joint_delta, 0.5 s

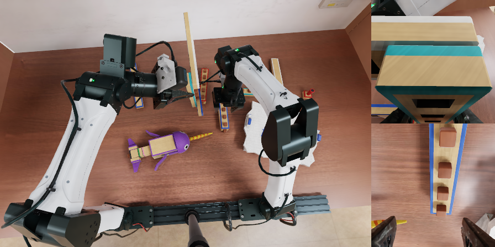R joints 14 124 106 -82 -7 16, 356 -132 92, -22 6 -97, -3 -100 -5, 57. L joints -16 91 90 -49 59 54, 325 7 326, 8 -91 -40, -99 -3 -13, 31. Camera 72 31 786, 32 -2 -95, -7 -100 0

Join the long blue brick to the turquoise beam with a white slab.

R500510476504525508501 L503498497503499497469
